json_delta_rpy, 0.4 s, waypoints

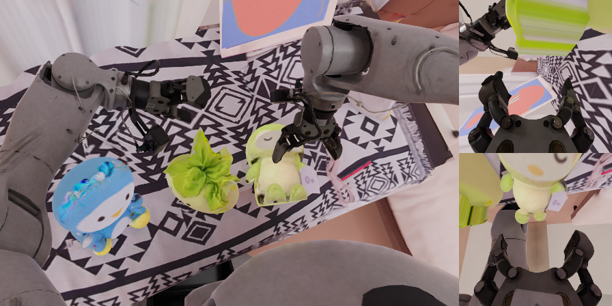R 290 -140 204, -55 -8 -83, 10 -99 3, 121. L 414 64 165, -10 -98 -16, -11 17 -98, 106. Camera 151 202 856, 22 -27 -94, -6 -96 26

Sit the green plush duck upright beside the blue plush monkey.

{"right": {"position": {"x": -14.7, "y": 10.0, "z": -14.5}, "rotation": {"roll": -1.2, "pitch": -1.7, "yaw": 0.4}}, "left": {"position": {"x": -5.0, "y": -1.4, "z": -5.7}, "rotation": {"roll": 0.6, "pitch": -3.6, "yaw": -2.5}}}
